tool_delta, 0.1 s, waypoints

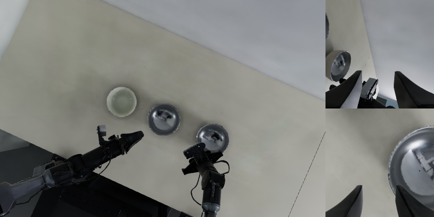R 142 1212 -147, -11 96 27, 89 -3 45, 38. L -86 1043 -61, 85 31 42, 21 -94 27, 38. Camera 1327, 0 100 3, 100 0 0

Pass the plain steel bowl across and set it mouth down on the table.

R481517494502509470501 L457534509483490476501
